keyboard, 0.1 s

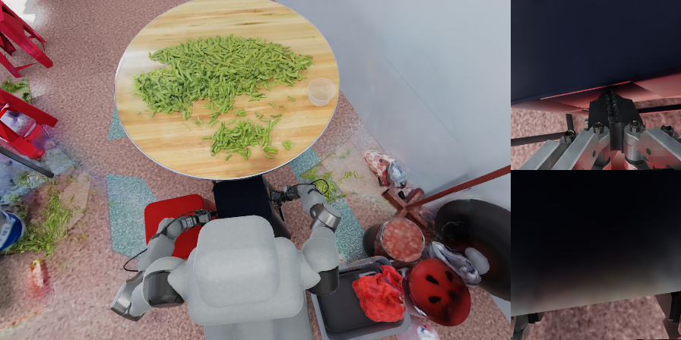R 36 1592 403, -69 72 -6, -8 0 100, 70. L -233 1493 326, 57 71 41, 26 32 -91, 0. Camera 1935, -1 93 36, 100 1 0

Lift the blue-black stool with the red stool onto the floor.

R> w1
